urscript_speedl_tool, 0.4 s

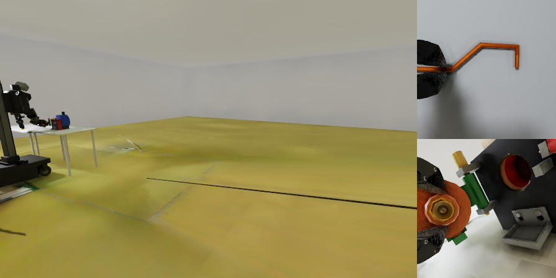R -2769 441 3289, -36 26 90, -30 87 -38, 50. L -3416 571 3567, -5 97 26, 98 0 19, 7. Camera 562, 0 21 98, 100 0 0

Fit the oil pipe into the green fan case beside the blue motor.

speedl(in_tool([-0.001, 0.001, -0.001, 0.00, 0.00, 0.00]), a=5) # right
rq_move(229) # right
speedl(in_tool([0.002, 0.004, -0.040, 0.00, 0.00, 0.00]), a=5) # left
rq_move(255) # left
